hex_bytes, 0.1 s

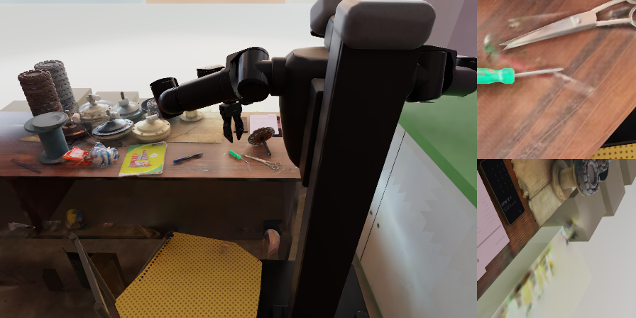R 340 538 1387, -74 44 51, 57 2 82, 92. L -14 708 1168, 13 98 -17, -75 -2 -66, 34. Camera 800, 0 57 82, 100 0 0

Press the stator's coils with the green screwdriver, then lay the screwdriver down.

7816469198377E08E3000800800800800800800A28
